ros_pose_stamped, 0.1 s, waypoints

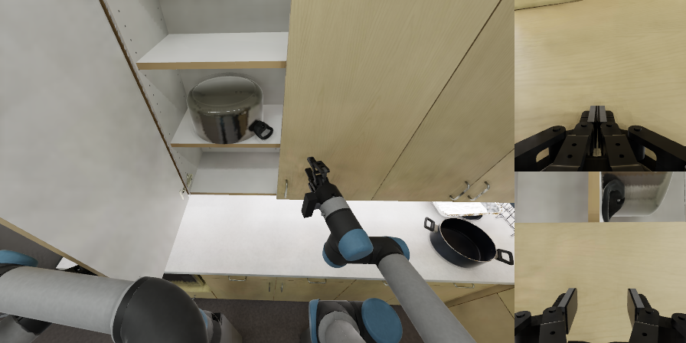R 396 -119 660, 98 19 0, 0 0 100, 45. L 124 479 615, 82 -57 -8, 1 -13 99, 1. Camera -83 62 1161, 68 0 -73, -3 -100 -2
right_pose: {position: {x: 0.3963, y: -0.1188, z: 0.6596}, orientation: {x: 0.450, y: 0.546, z: 0.545, w: 0.450}}
right_gripper: {position: 0.0447}
left_pose: {position: {x: 0.1237, y: 0.4788, z: 0.6146}, orientation: {x: 0.669, y: 0.306, z: 0.345, w: 0.582}}
left_gripper: {position: 0.0010}

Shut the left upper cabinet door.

right_pose: {position: {x: 0.3963, y: -0.1182, z: 0.6600}, orientation: {x: 0.450, y: 0.546, z: 0.545, w: 0.450}}
right_gripper: {position: 0.0451}
left_pose: {position: {x: 0.1214, y: 0.4470, z: 0.6146}, orientation: {x: 0.680, y: 0.310, z: 0.332, w: 0.575}}
left_gripper: {position: 0.0000}
